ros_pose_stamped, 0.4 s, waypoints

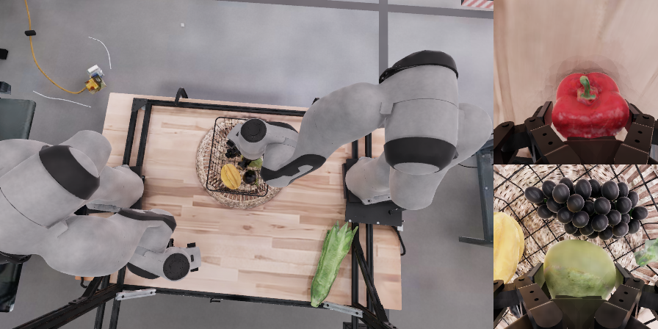R 99 -29 67, 0 0 -100, 75 -66 0, 76. L -260 287 31, -3 30 -95, -99 -11 -1, 73. Camera -143 2 1130, 20 -1 -98, -4 -100 0
right_pose: {position: {x: 0.0994, y: -0.0287, z: 0.0668}, orientation: {x: 0.911, y: 0.412, z: -0.001, w: 0.002}}
right_gripper: {position: 0.0759}
left_pose: {position: {x: -0.2595, y: 0.2874, z: 0.0313}, orientation: {x: -0.737, y: 0.659, z: 0.111, w: 0.104}}
left_gripper: {position: 0.0725}

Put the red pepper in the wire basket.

right_pose: {position: {x: 0.0967, y: -0.0276, z: 0.0629}, orientation: {x: 0.911, y: 0.411, z: 0.003, w: -0.003}}
right_gripper: {position: 0.0850}
left_pose: {position: {x: -0.2643, y: 0.2864, z: 0.0260}, orientation: {x: -0.735, y: 0.659, z: 0.119, w: 0.105}}
left_gripper: {position: 0.0180}
